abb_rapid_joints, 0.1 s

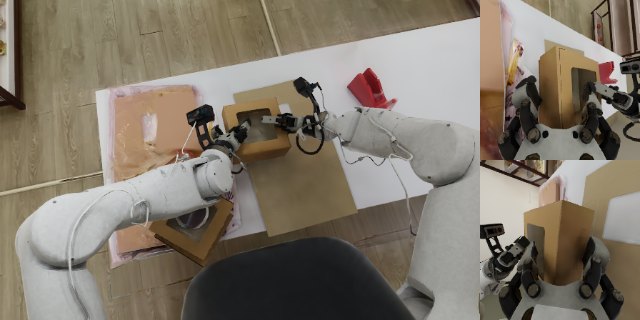R joints -153 64 98 -80 92 -44 11, 542 -175 133, 50 73 -46, 8 -57 -82, 90. L joints -18 -84 42 -88 -85 12 31, 541 -67 157, 71 -43 -56, -6 -83 56, 82. Camera 183 7 999, 29 -7 -95, -24 -97 0
T_ROB_R: MoveAbsJ [-152.8,63.8,97.8,-80.2,91.9,-44.3,10.7], vmax, fine, tool0;
T_ROB_R: g_MoveTo 89.8;
T_ROB_L: MoveAbsJ [-17.6,-83.5,42.2,-88.3,-85.0,11.5,31.3], vmax, fine, tool0;
T_ROB_L: g_MoveTo 81.9;

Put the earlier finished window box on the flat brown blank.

T_ROB_R: MoveAbsJ [-154.6,58.8,99.8,-75.8,88.4,-45.6,17.4], vmax, fine, tool0;
T_ROB_R: g_MoveTo 87.7;
T_ROB_L: MoveAbsJ [-14.5,-88.3,38.9,-87.5,-89.9,14.5,38.8], vmax, fine, tool0;
T_ROB_L: g_MoveTo 79.9;
